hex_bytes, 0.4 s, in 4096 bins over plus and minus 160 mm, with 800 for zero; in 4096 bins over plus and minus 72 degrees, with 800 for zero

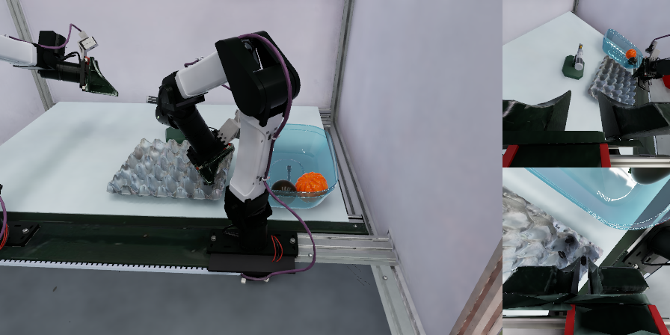R -105 497 715, 37 91 19, 45 1 -89, 12. L -422 377 1011, 94 25 23, 30 -35 -88, 53. Camera 565, 0 55 84, 100 0 0

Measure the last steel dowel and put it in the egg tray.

8027FB7F97FD7FF807B087F98058007FC80480361B
